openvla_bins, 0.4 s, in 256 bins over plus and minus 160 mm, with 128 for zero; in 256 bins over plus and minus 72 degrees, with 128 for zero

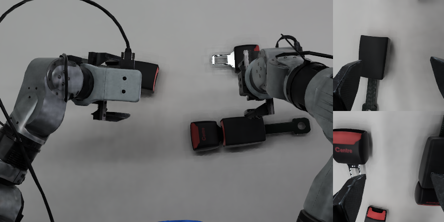R 139 -35 926, -10 14 98, 7 99 -14, 71. L -69 -34 908, 55 8 83, -7 100 -4, 73. Camera 964, 0 -20 -98

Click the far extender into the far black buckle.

130 115 130 129 126 129 224 129 120 131 130 125 131 230
